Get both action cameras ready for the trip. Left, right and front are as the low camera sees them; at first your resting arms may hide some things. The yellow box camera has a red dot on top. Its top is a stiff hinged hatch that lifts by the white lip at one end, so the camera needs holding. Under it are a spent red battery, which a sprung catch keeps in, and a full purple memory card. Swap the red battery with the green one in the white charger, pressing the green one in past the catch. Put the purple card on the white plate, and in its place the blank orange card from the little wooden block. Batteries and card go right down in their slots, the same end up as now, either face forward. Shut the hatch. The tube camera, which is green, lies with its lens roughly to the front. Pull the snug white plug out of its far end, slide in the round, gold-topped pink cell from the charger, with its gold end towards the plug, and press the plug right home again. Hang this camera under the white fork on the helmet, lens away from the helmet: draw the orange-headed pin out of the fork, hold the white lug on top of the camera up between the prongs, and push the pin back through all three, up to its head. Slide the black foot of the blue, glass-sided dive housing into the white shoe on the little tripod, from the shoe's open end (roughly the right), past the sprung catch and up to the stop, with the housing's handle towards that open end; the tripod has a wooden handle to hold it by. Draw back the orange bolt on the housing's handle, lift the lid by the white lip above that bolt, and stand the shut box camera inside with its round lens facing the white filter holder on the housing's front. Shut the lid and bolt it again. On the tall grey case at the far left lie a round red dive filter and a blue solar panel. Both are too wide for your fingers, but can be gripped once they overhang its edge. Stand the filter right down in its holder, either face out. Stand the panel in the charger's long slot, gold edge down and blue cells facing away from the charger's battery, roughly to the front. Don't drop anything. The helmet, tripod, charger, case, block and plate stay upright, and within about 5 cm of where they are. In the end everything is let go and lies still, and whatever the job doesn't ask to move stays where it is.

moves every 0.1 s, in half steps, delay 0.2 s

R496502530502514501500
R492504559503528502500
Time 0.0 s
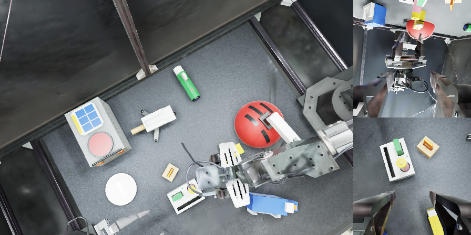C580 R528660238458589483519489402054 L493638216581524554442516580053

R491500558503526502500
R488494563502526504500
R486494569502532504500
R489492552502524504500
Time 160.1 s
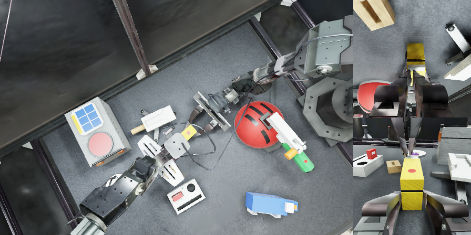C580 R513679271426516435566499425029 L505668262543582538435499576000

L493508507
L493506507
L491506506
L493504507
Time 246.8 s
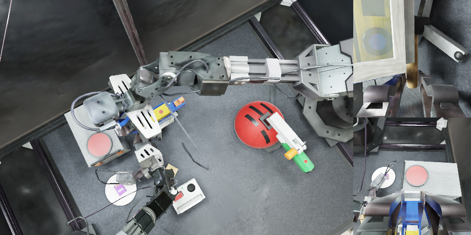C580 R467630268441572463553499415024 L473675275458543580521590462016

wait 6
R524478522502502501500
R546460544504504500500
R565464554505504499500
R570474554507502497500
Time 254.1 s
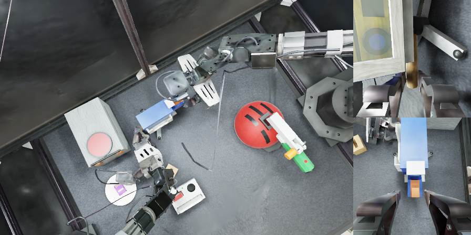C580 R507658293456586473552500414031 L473676275458543579521590462016

R480488488
R477488484
R475488483498498503500
R475490483
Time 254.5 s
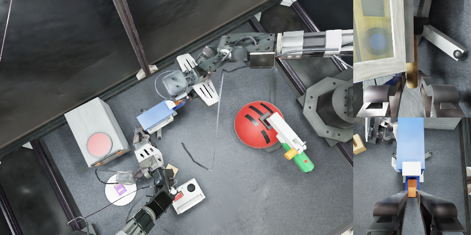C580 R506658293456586473552500415011 L473675275458543580521590462016

R477492484
R477494488497502501490
R477498491496502500490
R484498492
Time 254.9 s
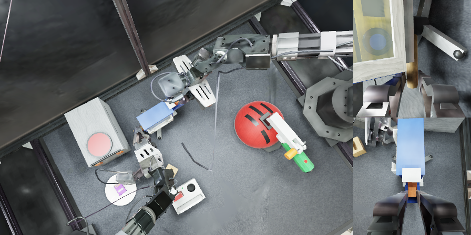C580 R504658292456586473553500415011 L473675275458543580521590462016

R485496493
R487498490
R488498493
R488498493
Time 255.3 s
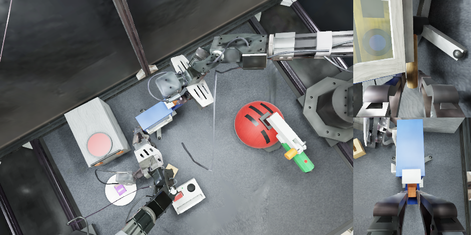C580 R503658292457586472552499415011 L473676275458543580521590462016

R487498490
R487496490497502501504
R489498491497502501490
R489498491
R489498491
R490496489 L504498500
R492498490
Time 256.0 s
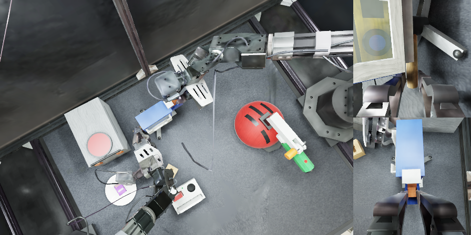C580 R503658293457586472552498415011 L473676275458543579521590462016

R490498489499500502519 L504498500500500500521
R490498489499500502519 L506496501501500498521
R500466500500500504514 L512468488502496497516
R514434516500502504500 L513440475503490495500
R520432512494514506500 L511420474503490495500
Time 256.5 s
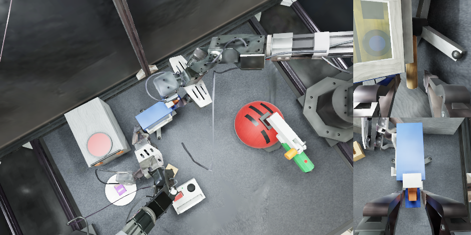C580 R502658292457586472552498414028 L473675275458543580521590462034

R518444504490524508500 L506416478503492495500
R514470499489528507511 L498416487501492494500
R512484496489526507511 L495416492501490494500
R509490496490524508506 L495416497500492496500
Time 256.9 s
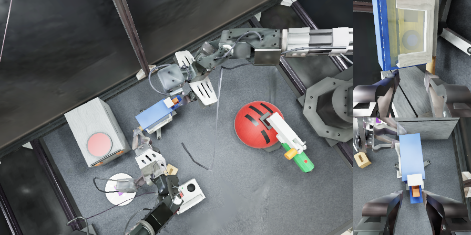C580 R504649292452583472544495410031 L476662271457543579523590464036

R508490495494514506500 L498444496502494497500
R506488494491518506500 L486464496505480489500
R508490491486526508500 L477472495509466482500
R506488490484532511500 L470480496511458478500
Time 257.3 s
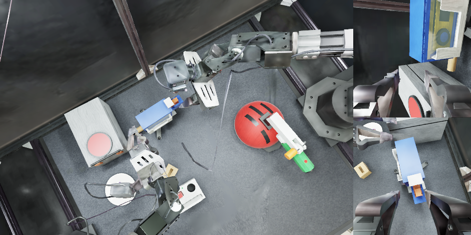C580 R504648291445580474532491406039 L475649271454542578525591466036

R507488488484532511500 L470488496512456480500
R507490488484532511500 L468496495511456478500
R507488488482532510500 L469500493510456480500
R509488489482532510500 L472500492511456478500
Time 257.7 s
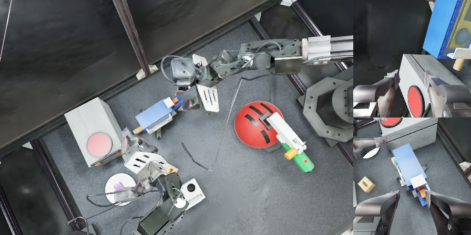C580 R504647289436574477514482403039 L472645269444543571542589480036

R508488491481532512500 L474502493511456478500
R508492491481532512500 L473502495511456478500
R508490491481534512500 L472504492511456478500
R508492491481532512500 L472504492512456480500
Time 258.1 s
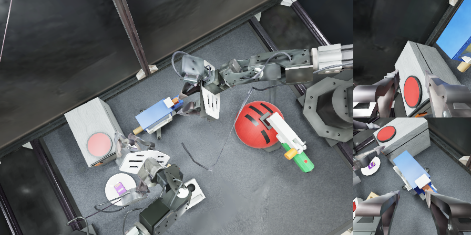C580 R504645286428567482496470405039 L468644268434546559555583498036

R509492489483530513500 L475506492512458480500
R508492491480530514500 L475504492511458478500
R508494491481530512500 L475506492511456478500
R508492491480530514500 L474506493511456478500
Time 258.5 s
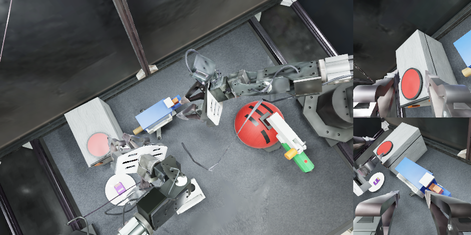C580 R504644284421560488481458411039 L464643266427549548563576517036

R508494491480528514500 L476508493512456477500
R508502491481526512500 L476502493512458477500
R507512488484526511500 L477498491513456475500
R507510488486524512500 L477498491513456475500
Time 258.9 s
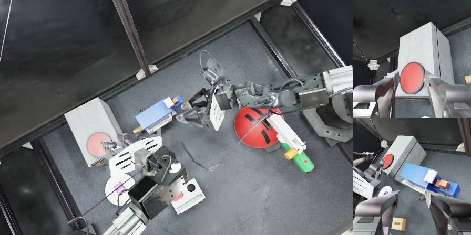C580 R505642282414551497468441426039 L460643265424556533565564541036

R507510488484524511500 L477500491515456476500
R508508491484524514500 L476498493515458476500
R506508490485522517500 L478498494513458475500
R507508488484522518500 L479498492514456473500
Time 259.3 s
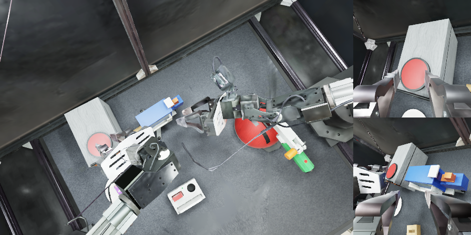C580 R505641279410543505463428441039 L456644263425564520560552561036

R506506487486522519500 L479498492514456473500
R501502487486522519500 L481498493516456474500
R497496486485522521500 L483498494515458476500
R498496485485522521500 L482500491513458475500
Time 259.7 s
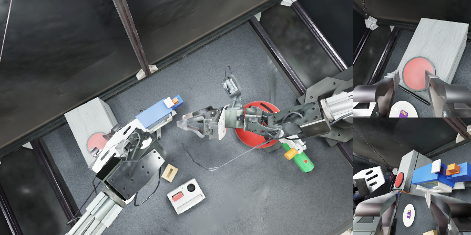C580 R505639277406532514465416458039 L453644261431572508550539577036

R496496484484522523500 L480504488512458477500
R497498482484522523500 L478502489513456475500
R495498481485522521500 L480504490513456475500
R493500481485522521500 L481504489513456475500
